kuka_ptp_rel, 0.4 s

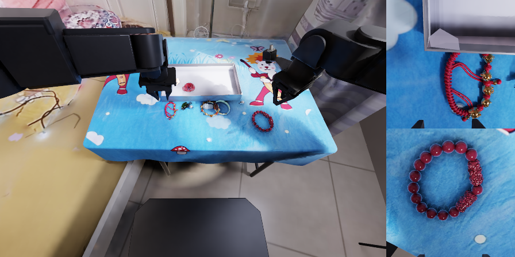R joints -67 50 79 -109 -75 -22 88, 513 -230 123, 0 0 -100, 57 -82 0, 30. L joints 76 -26 -94 94 103 71 -61, 566 123 72, 0 1 -100, 6 -100 -1, 27. Torso joints 160. Base. Camera 217 26 469, 50 -1 -87, -1 -100 0

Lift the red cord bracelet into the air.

R: GRIP(29.2)
L: PTP_REL {A1 -1.52, A2 -0.12, A3 0.30, A4 0.17, A5 0.07, A6 0.05, A7 1.87}
L: GRIP(26.9)
